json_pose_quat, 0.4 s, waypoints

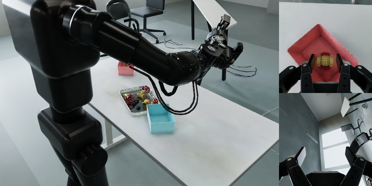R 594 -249 410, 84 53 11, -11 37 -92, 87. L 557 320 71, 55 0 -84, 1 -100 0, 52. Camera -324 -784 705, 57 63 -52, 75 -67 0
{"right": {"position": [0.594, -0.249, 0.410], "rotation": [0.710, -0.511, 0.426, -0.230], "gripper": 0.087}, "left": {"position": [0.557, 0.320, 0.071], "rotation": [0.000, -0.958, -0.003, -0.287], "gripper": 0.052}}

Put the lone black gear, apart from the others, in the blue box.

{"right": {"position": [0.587, -0.243, 0.402], "rotation": [0.700, -0.519, 0.440, -0.217], "gripper": 0.047}, "left": {"position": [0.554, 0.319, 0.081], "rotation": [0.000, -0.958, -0.003, -0.286], "gripper": 0.053}}
